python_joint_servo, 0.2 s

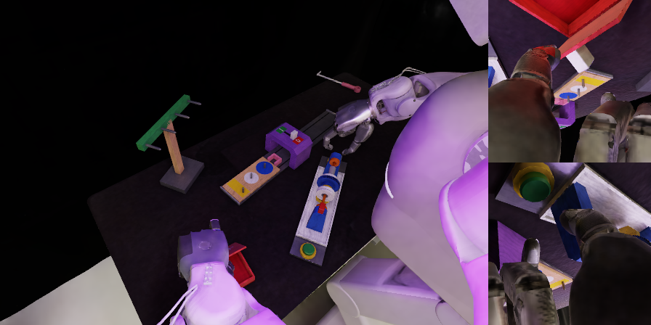R joints 42 -58 26 116 -122 27 -12, 348 -82 77, -5 18 -98, -95 -31 -1, 31, tips -57 -74 197, -51 -110 196, -28 -77 100, -9 -79 93, 10 -87 83. L joints 108 -115 -44 110 -126 -18 18, 294 415 136, 29 -14 -95, 94 -14 31, 59, tips -58 62 199, -56 132 200, -23 75 103, -3 77 97, 16 85 87. Camera 59 525 703, 52 -42 -75, -63 -78 -1
right.servo_j([0.732, -1.004, 0.452, 2.033, -2.131, 0.466, -0.205])
right.gripper.move(0.031)
right.move_thumb(-0.057, -0.074, 0.197)
right.move_index(-0.051, -0.110, 0.196)
right.move_middle(-0.028, -0.077, 0.100)
right.move_ring(-0.009, -0.079, 0.093)
right.move_little(0.010, -0.087, 0.083)
left.servo_j([1.879, -2.009, -0.772, 1.915, -2.203, -0.315, 0.320])
left.gripper.move(0.059)
left.move_thumb(-0.058, 0.062, 0.199)
left.move_index(-0.056, 0.132, 0.200)
left.move_middle(-0.023, 0.075, 0.103)
left.move_ring(-0.003, 0.077, 0.097)
left.move_little(0.016, 0.085, 0.087)

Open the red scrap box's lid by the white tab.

right.gripper.move(0.034)
right.move_thumb(-0.057, -0.075, 0.197)
left.servo_j([1.878, -2.007, -0.816, 1.899, -2.223, -0.390, 0.295])
left.gripper.move(0.062)
left.move_thumb(-0.057, 0.063, 0.199)
